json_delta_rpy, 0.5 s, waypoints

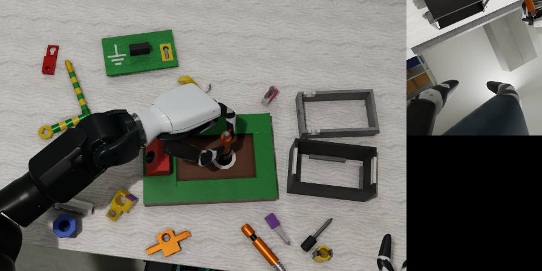R 353 -263 227, 94 30 -15, -21 88 43, 38, tips -6 63 201, 0 116 198, -12 80 139, -35 88 135, -57 99 133. L 496 -1 126, -30 -63 -72, 86 -50 8, 16, tips -15 90 186, -7 160 172, 5 111 123, 28 117 119, 51 127 115. Camera 196 -3 1006, 33 5 -94, 14 -99 0

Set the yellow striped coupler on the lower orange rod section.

{"right": {"position": {"x": 0.0, "y": -0.1, "z": 0.0}, "rotation": {"roll": 0.0, "pitch": -0.1, "yaw": -0.1}, "grip": 0.47, "thumb": {"thumb_x": 0.0, "thumb_y": 0.4, "thumb_z": -0.1}, "index": {"index_x": -0.1, "index_y": -0.8, "index_z": -0.2}}, "left": {"position": {"x": -0.2, "y": 0.2, "z": -10.8}, "rotation": {"roll": 0.0, "pitch": -0.2, "yaw": 0.0}, "grip": 0.00, "thumb": {"thumb_x": -0.2, "thumb_y": -0.3, "thumb_z": -0.1}, "index": {"index_x": 0.0, "index_y": -0.7, "index_z": -0.1}}}
